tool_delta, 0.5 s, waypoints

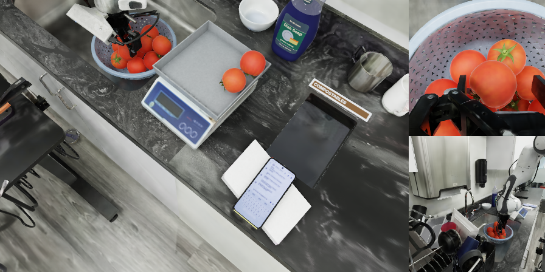R -205 719 617, -2 100 -1, -78 -1 62, 78. Camera 672, 5 91 41, 100 -6 0

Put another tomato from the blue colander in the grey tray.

R492495527501498500500
